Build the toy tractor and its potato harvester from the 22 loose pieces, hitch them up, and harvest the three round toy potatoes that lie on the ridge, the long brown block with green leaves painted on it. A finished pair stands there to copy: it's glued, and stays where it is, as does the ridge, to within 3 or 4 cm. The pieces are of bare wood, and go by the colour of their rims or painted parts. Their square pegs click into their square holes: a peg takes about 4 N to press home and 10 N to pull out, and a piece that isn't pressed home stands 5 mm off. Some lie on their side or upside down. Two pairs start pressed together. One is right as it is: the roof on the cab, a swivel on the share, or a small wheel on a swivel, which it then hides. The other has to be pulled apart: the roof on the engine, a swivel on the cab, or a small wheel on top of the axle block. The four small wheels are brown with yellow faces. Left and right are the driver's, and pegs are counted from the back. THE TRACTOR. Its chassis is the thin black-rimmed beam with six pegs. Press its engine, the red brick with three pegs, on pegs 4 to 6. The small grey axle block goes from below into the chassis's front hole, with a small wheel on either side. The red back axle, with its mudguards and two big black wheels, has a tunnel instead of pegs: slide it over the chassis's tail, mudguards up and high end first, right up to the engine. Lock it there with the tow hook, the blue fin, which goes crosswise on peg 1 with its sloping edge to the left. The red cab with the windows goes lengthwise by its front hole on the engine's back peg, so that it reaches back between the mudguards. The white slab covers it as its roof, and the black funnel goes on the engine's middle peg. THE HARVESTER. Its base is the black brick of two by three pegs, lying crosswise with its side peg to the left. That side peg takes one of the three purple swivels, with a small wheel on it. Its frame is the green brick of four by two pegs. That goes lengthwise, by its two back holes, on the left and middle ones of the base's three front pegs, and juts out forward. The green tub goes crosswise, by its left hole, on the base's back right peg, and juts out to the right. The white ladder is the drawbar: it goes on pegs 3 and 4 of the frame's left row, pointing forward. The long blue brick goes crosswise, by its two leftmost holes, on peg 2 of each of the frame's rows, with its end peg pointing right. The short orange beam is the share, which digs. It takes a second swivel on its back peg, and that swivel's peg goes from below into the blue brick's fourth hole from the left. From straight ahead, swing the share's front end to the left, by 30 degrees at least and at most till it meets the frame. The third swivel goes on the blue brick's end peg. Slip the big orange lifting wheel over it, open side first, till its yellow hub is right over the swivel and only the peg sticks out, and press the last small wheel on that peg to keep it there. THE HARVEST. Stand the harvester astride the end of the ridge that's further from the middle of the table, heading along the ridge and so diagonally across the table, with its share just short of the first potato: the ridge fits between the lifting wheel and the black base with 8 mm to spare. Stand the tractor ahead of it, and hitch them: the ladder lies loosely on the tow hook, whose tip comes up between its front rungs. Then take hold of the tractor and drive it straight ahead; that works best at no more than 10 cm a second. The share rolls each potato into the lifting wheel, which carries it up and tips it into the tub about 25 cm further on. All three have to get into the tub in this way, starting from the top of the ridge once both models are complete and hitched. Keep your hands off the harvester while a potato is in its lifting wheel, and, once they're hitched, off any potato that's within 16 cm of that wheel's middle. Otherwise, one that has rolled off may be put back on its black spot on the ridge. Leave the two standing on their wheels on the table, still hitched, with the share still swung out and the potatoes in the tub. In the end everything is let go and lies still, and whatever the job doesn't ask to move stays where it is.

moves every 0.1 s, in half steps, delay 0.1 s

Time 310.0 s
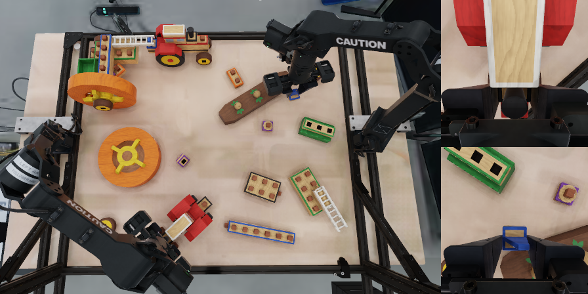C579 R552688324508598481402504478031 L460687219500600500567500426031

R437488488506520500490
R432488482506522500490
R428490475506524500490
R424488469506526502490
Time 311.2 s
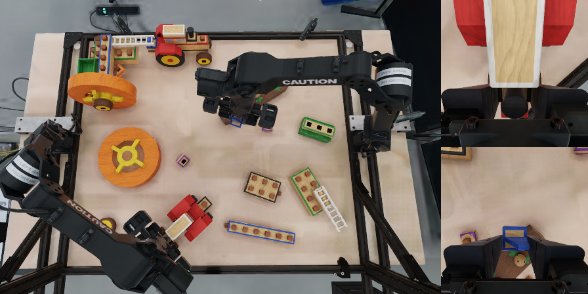C579 R508681300496599490405499530031 L460687219500600500567500426031

R439488411494530505490
R446488407494530505490
R453488405494528505490
R461490405493526504490
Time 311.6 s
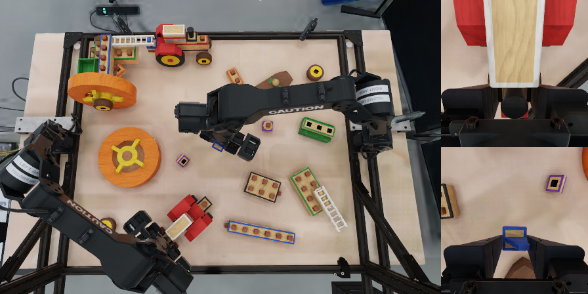C579 R496679282490599489413497549031 L460687219500600500567500426031

R466492409493524504490
R472490411491524504490
R478494412491520502490
R482494420491518502490
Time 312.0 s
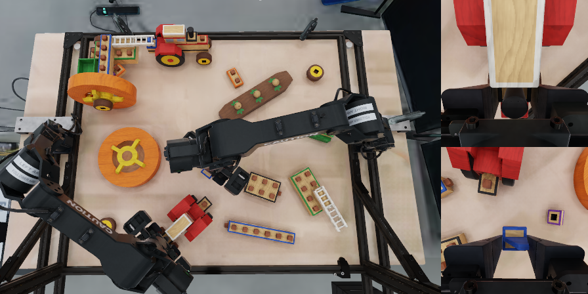C579 R489677263485598486422497563031 L460687219500600500567500426031

R488494428493518502490
R492496435494516500490
R495496446494512500490
R496498457494510500490
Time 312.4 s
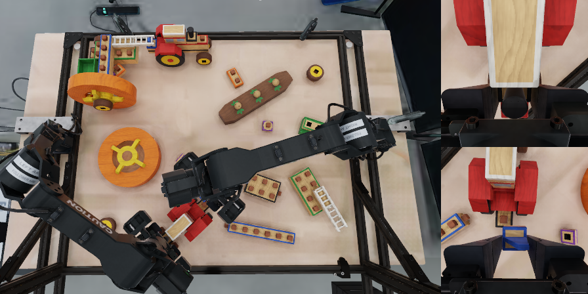C579 R487676249482597484430499571031 L460687219500600500567500426031

R498498470496508499490
R499500481
R500500492
hold
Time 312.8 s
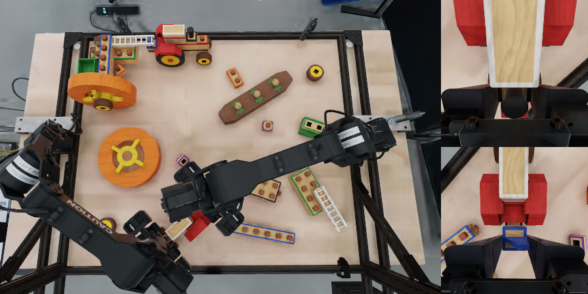C579 R487676244482597483433500574031 L460687219500600500567500426031

hold
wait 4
R500506500
R502514501
R502516501
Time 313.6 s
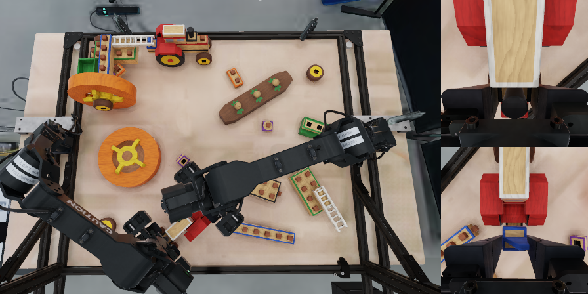C579 R487677244482597483433501574031 L460687219500600500567500426031

R500514500499498502490
R499512502
R501514502
R501510502
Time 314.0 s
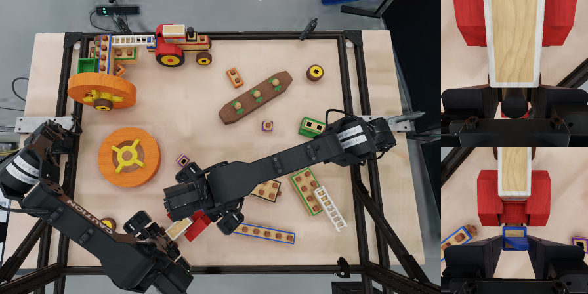C579 R487680244481597483432500574031 L460687219500600500567500426031

R500508500
R500510500
R500512500
R500510500
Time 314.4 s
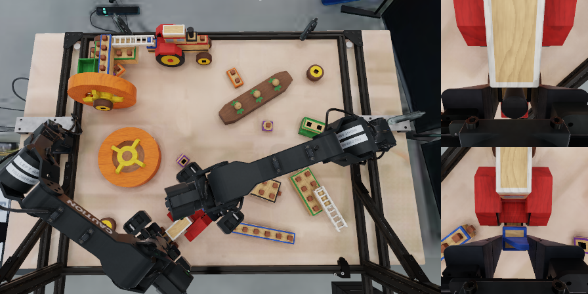C579 R487682245481597483432500574031 L460687219500600500567500426031

R500508500
R500510500
R499510498
R497508497
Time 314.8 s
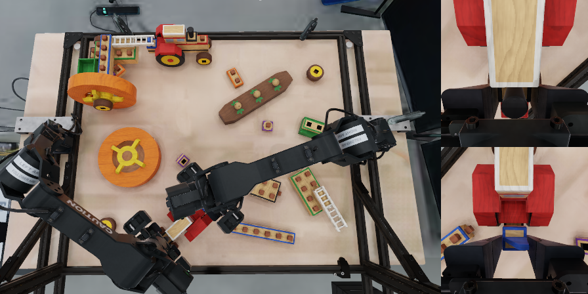C579 R487683244481597483432500574031 L460687219500600500567500426031

R499508498
R499508498
R500508500
R500508500
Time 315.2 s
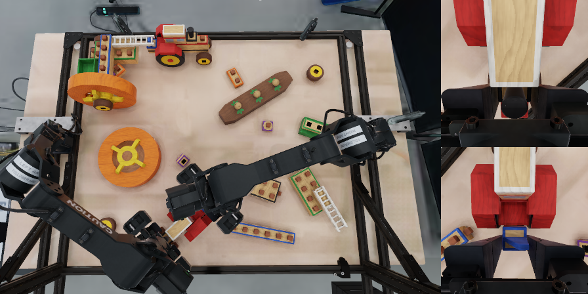C579 R487685244481597482432500573031 L460687219500600500567500426031

R500506500
R502504501
hold
hold
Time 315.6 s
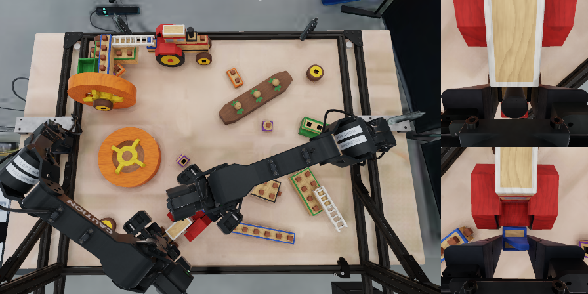C579 R487685244481597482432500573031 L460687219500600500567500426031

R502504501501498498490
R502508501
R500508500
R499510502
R501512502
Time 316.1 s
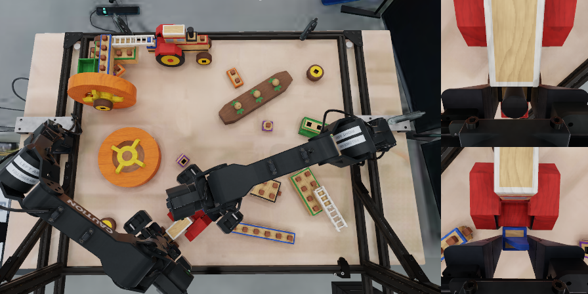C579 R487686244481597482432500573031 L460687219500600500568500426031

R501512502501500498490
R502512501
R502512501
R504516501
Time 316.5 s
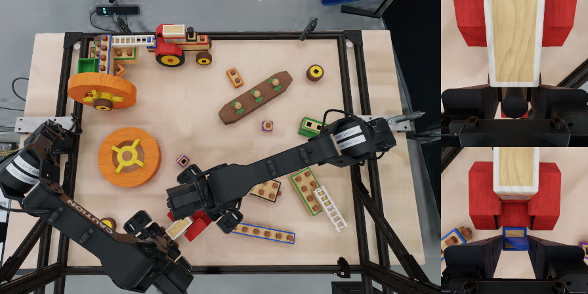C579 R487687244481597482432500573031 L460687219500600500568500426031

R504512501
R502508501
R503510503
R502508501
R502510501
R504508501
R504508501
R502510501
R500498500
R498488499499500502490
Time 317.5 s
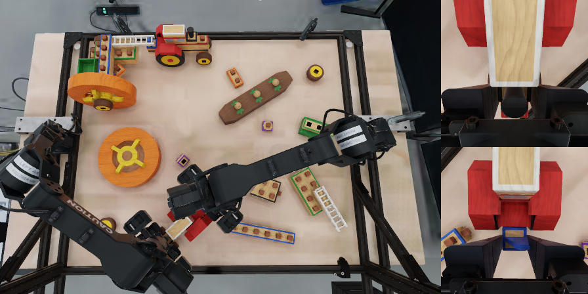C579 R487687244481597482432500573031 L460687219500600500567500426031

R498492499
hold
hold
hold
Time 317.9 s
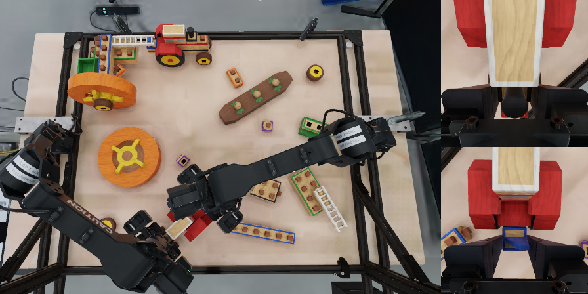C579 R487687244481597482432500573031 L460687219500600501567500426031

R500500500
R500504500
R500502500500500500521
R500502500500500500521
R500500500500500500518
